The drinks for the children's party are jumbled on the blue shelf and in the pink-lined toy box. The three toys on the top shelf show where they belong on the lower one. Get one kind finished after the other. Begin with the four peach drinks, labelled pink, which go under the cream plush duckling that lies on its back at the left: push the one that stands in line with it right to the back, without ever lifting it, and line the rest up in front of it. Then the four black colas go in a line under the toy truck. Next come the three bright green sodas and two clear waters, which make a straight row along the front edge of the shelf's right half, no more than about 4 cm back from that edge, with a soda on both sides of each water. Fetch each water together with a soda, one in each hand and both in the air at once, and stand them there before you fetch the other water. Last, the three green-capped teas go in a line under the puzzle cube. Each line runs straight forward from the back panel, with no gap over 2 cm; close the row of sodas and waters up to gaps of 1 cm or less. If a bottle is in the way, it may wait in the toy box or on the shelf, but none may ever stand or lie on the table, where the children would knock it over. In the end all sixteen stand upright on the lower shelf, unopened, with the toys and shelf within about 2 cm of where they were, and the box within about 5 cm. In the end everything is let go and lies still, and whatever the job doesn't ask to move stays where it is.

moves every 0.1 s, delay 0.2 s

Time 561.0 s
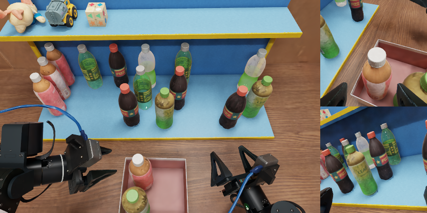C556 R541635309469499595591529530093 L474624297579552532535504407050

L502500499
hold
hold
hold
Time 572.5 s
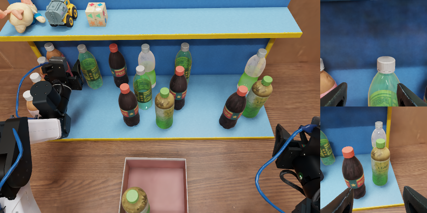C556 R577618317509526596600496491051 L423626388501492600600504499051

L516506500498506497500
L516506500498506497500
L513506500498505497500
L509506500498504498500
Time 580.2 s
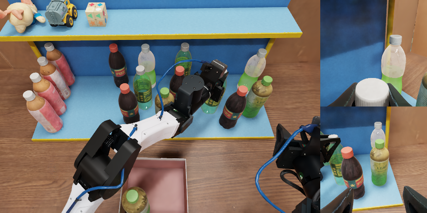C556 R577618317510526596600496491051 L554627378565501576576501435029

L498492508505498495490
L496495507504498496490
L495495506503498497490
L495495505502498498490
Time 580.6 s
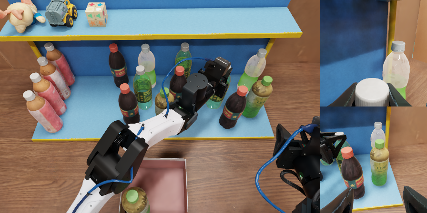C556 R577618317510526596600496491051 L556627381565496576576501435029

L495495505502498498490
L495495505502498498490
L495495505502498498490
L495495505502498498490
L495495505
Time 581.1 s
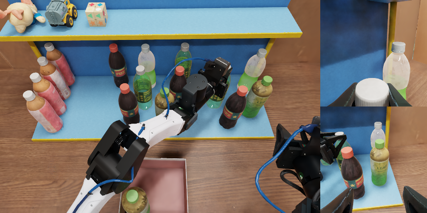C556 R577618317510526596600496491051 L556627381564495576577501436029

L496495504
L496495504
L496495504
L496495503
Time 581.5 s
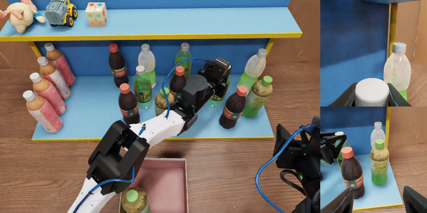C556 R577618317510526596600496491051 L556627381564494577577501436029

L497495503
L497496502
L498495502
L498496501
L499495500
L500496500
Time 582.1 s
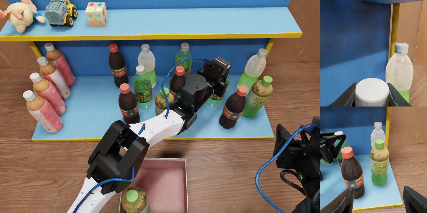C556 R577618317510526596600496491051 L555627382563494577577501437029

L500496499
L500496499
L500496499
L500496499
L501496499
L500496499
L501496499
L500496499500501500523
L500496499500501500523
L500496499500501500519
L502502497
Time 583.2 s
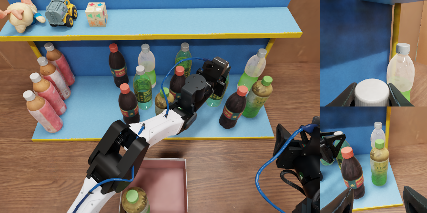C556 R577618317510526596600496491051 L554626382563492578578501437050

L503503496
L503503496
L500505492
L496507489
L486506479
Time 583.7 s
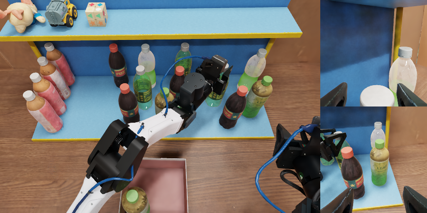C556 R577618317510526596600496491051 L554626383562492578578501437051

L479504472
L471497460497497502500
L466490452497494502500
L459485450497490503500
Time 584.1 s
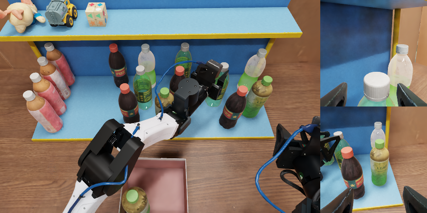C556 R577618317510526596600496491051 L547625375562493578578501438051

L456484450496487503500
L445491459496486503500
L436497468496485503500
L429507477496486503500
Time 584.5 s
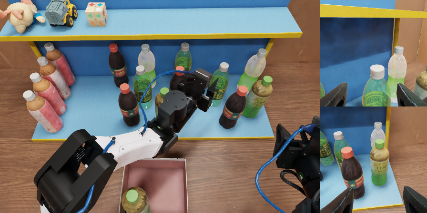C556 R577618317510526596600496491051 L533615358554495584584500446051

L427513481496488503500
L422521488498489503500
L421526490499490502500
L424532489499492502500
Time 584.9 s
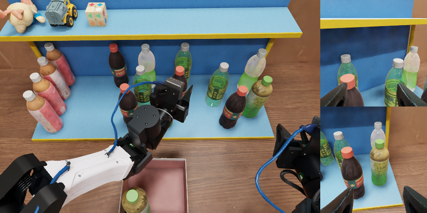C556 R577618317510526596600496491051 L509612349543495590590500457051

L427536488498493502500
L438534487498496502500
L447532487498498502500
L461529489498500502500
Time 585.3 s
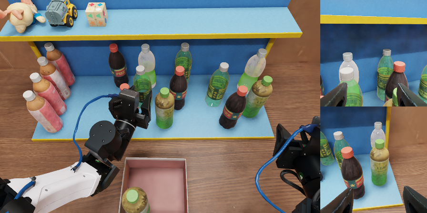C556 R577618317510526596600496491051 L481617347529491595596500471051

L469527490497501502500
L481524491496503502500
L489520492496503502500
L498517493497504501500
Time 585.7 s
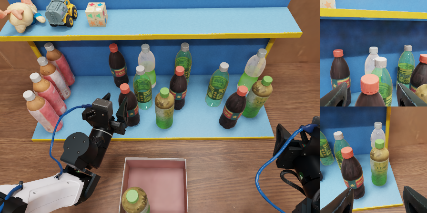C556 R577618317510526596600496491051 L467621344525490596597501475051

L501516494496503501500
L502518495495503501500
L501519496495503501500
L501519496495503501500
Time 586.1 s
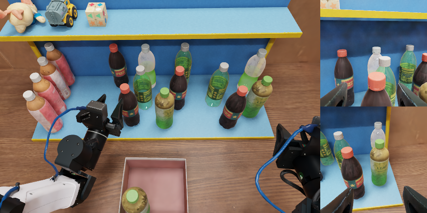C556 R577618317510526596600496491051 L466620344526488596597501474051

L501519496495502501500
L502515497496502501500
L502511499497501500500
L501508500
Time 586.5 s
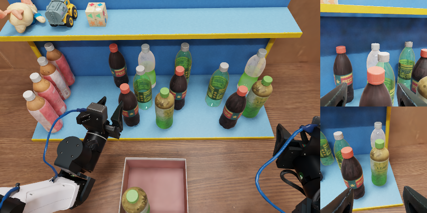C556 R577618317510526596600496491051 L466623343527490596596501473051

L501506500
L500503500
hold
hold
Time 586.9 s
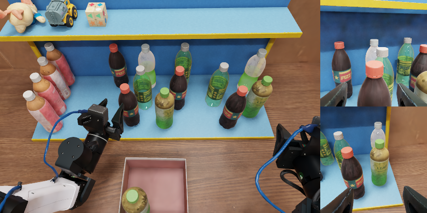C556 R577618317510526596600496491051 L466625343528492596596501472051

hold
L503501505
L505501509
L511502522
L516495533
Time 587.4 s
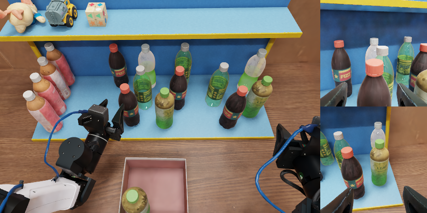C556 R577618317510526596600496491051 L466627343528495596596501472051

L516491538503500499500
L515490536504500499500
L511491528503500499500
L509492521
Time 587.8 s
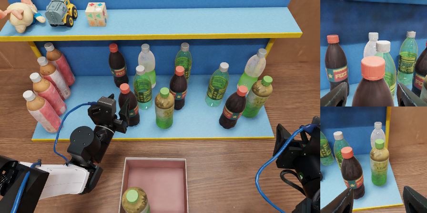C556 R577618317510526596600496491051 L470629354528495596596501472051

L506491513
L504491509
L503492506
L503491506
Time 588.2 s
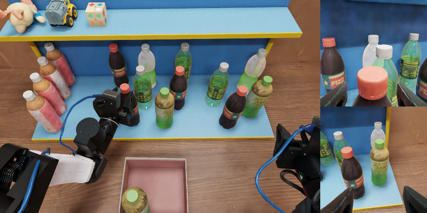C556 R577618317510526596600496491051 L471630357528494596596501472051

L503491506
L503491506
L503493504
L502497502
L501499501
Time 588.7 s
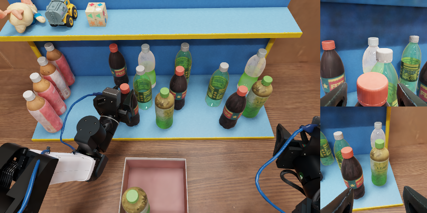C556 R577618317510526596600496491051 L472628359528493596596501472051

hold
hold
L501500500500500500460
L501500500500500500460
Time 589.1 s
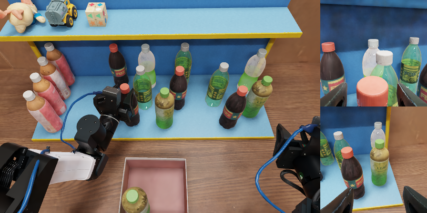C556 R577618317510526596600496491051 L472627359528493596596501472051

L500500500500499500470
L500500500500499500472
L500500500500500500472
L501500500500500500472
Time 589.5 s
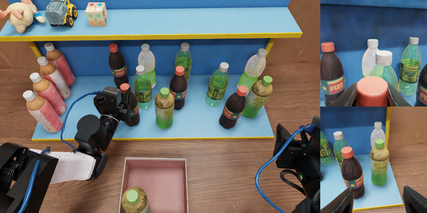C556 R577618317510526596600496491051 L472627359528493596596501472029

L501489500
L500478500
L496474500
L492471500504498499490
L484462505506497499490
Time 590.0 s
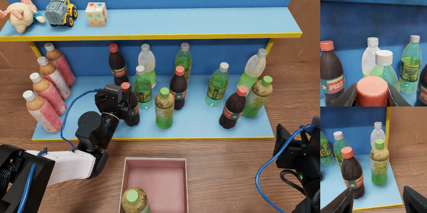C556 R577618317510526596600496491051 L473627360528498596596501472029

L477454509506495498490
L466451517508493498490
L456448524511491497490
L446448534512489498490
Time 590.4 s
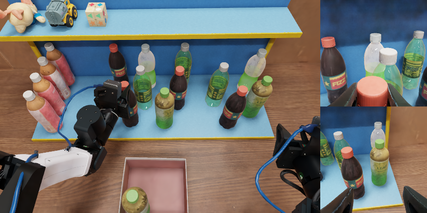C556 R577618317510526596600496491051 L469627363526504597597500474029

L443450541513489498490
L444458545512489499490
L446465545511489499490
L452471541510491500490
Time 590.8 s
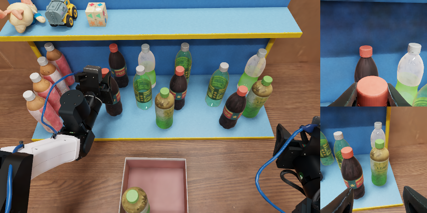C556 R577618317510526596600496491051 L448623378509502600600500491029

L457472539511492500490
L465479535511494500490
L471486533511495500490
L475486531510496501490
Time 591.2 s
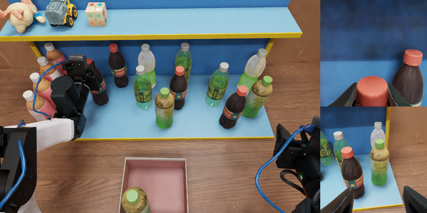C556 R577618317510526596600496491051 L436627390500502600600500500029

L476489531508495501490
L477488528506496501490
L479488526505496501490
L480489524504496501490
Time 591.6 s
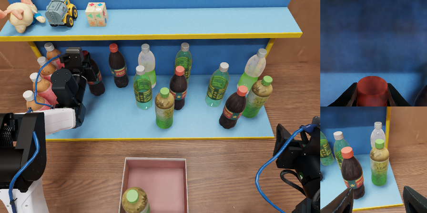C556 R577618317510526596600496491051 L431627400497496600600500503029

L480491523503495501490
L481493517503496501490
L483496511503497501490
L484496505503497501490
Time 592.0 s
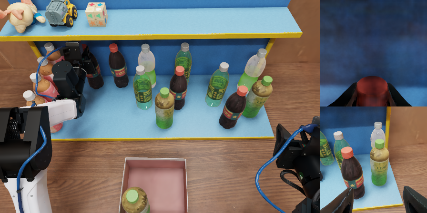C556 R577618317510526596600496491051 L429627408496496600600500504029

L485496503502497501490
L486496501502497501490
L486496501502497501490
L486496501502497501490
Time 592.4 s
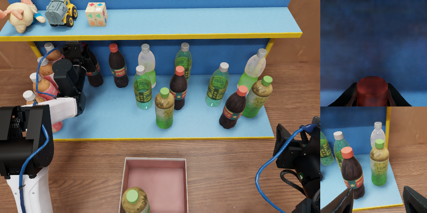C556 R577618317510526596600496491051 L428627409495495600600500505029

L486496501502497501490
L487496500502497501490
L489496500
L493496500
L496496500
L499496500
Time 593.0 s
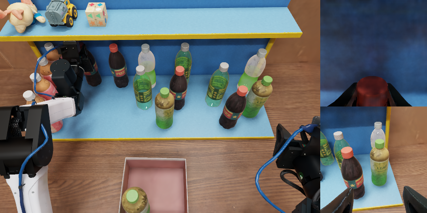C556 R577618317510526596600496491051 L425627409493494600600500507029

L500496500
L500497500
L500497500
L500496500
L500497500
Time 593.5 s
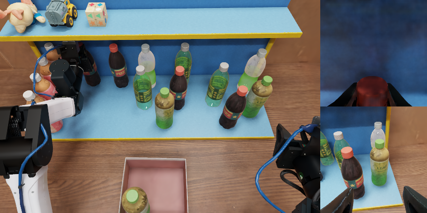C556 R577618317510526596600496491051 L425627409493494600600501507029

L501497500
L501496500
L501497500
L501497500
L501497500501501500523
L501497500501501500523
L501498500500501499519
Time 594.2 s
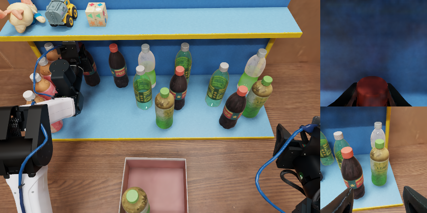C556 R577618317510526596600496491051 L424627409492493599600501508031

L503508499497501499500
L504510498497501499500
L504509498497501499500
L504509498497501499500
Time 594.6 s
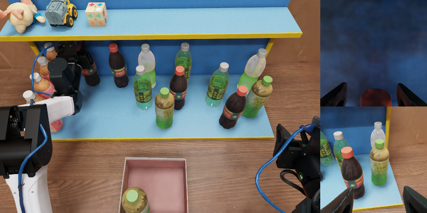C556 R577618317510526596600496491051 L424624409492490599600502509050

L504511494497501499500
L503513489
L503510477
L503501468
L513492466502503499500
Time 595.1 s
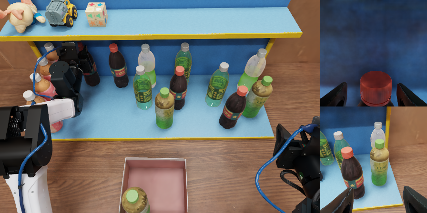C556 R577618317510526596600496491051 L424631407492495600600502508050

L524485468504505499500
L540484472504508499500
L556488475502511499500
L560489480502512499500
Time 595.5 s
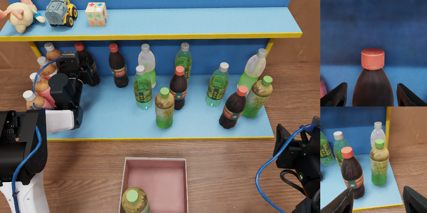C556 R577618317510526596600496491051 L428631396494495600600502506050

L556487482503511499500
L544487486503509499500
L537489488502507499500
L525489490502505499500
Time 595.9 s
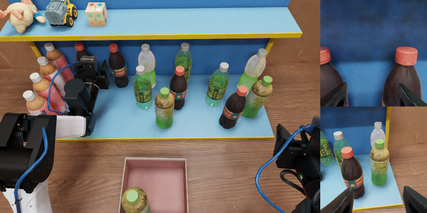C556 R577618317510526596600496491051 L447631392507495600600502493050

L518489492502503499500
L509489494
L505490495
L504490495
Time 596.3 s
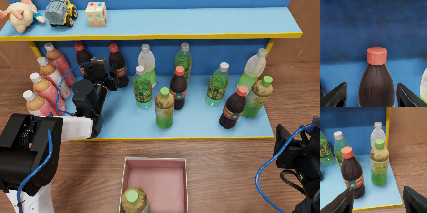C556 R577618317510526596600496491051 L454630391511495599599502489050

L504490495
L504490495
L503492496
L502496497
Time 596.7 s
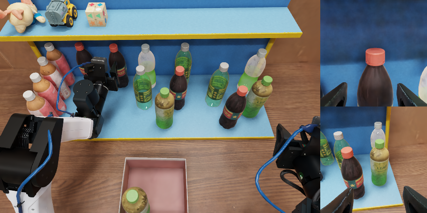C556 R577618317510526596600496491051 L454629390511494599599502489050

hold
hold
hold
hold
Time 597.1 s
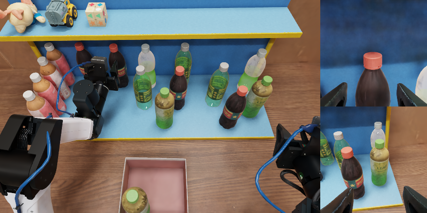C556 R577618317510526596600496491051 L455628389511493599599501489050

L500500506
L501500512
L503500527
L504501541
L505508547
L505516545497500501500
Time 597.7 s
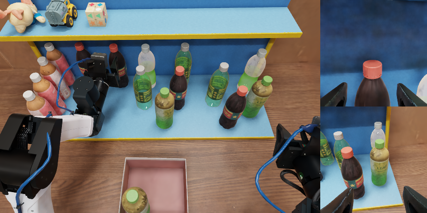C556 R577618317510526596600496491051 L455623395511490599599501489050

L503515535
L502512526
L500513517
L499515513
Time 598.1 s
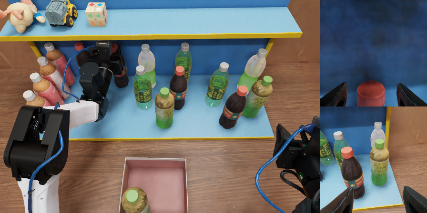C556 R577618317510526596600496491051 L457624405511491599599501489050

L499517510
L499517510497500501500
L499517509497500501500
L499517509
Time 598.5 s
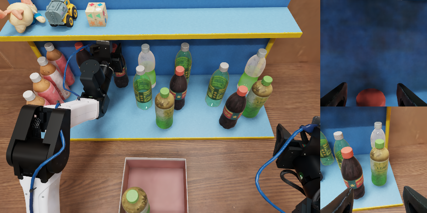C556 R577618317510526596600496491051 L457623406511490599599501489050

L498515507
L499509504
L500501502
L500498501
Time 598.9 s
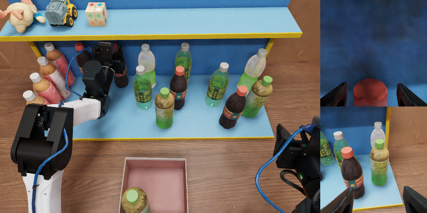C556 R577618317510526596600496491051 L457628408511493599599501489050

hold
hold
hold
hold
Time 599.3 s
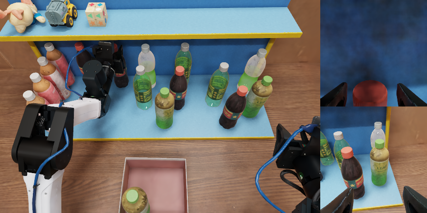C556 R577618317510526596600496491051 L457627408511493599599501489050

L500501500500500500460
L500501500500500500460
L500501500500500500470
L500501500500500500472
L500501500500500500472
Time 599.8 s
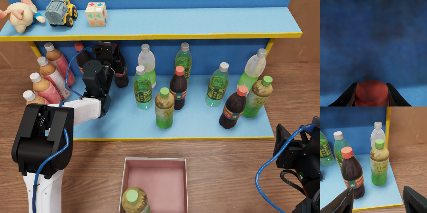C556 R577618317510526596600496491051 L457627408511493599599501489028

L500501500500500500472
L500491500
L500482500
L497483494
L494484488501499500490
